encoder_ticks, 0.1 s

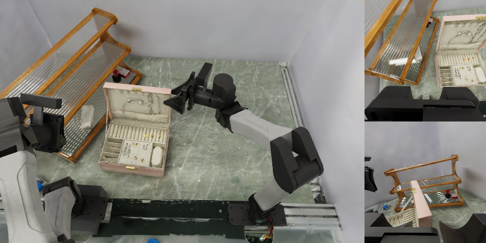R joints 28 91 55 30 -42 9, 339 11 214, 34 94 -8, 91 -35 -23, 59. L joints 28 38 49 -68 21 28, 147 326 239, 62 -11 -77, -16 -99 1, 16. Camera -183 -2 922, 52 -3 -85, 1 -100 4
2369,3085,2672,2392,1570,2154,59,2371,2479,2610,1279,2291,2365,16

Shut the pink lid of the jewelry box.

2377,3094,2689,2393,1583,2152,58,2371,2479,2610,1279,2291,2365,16
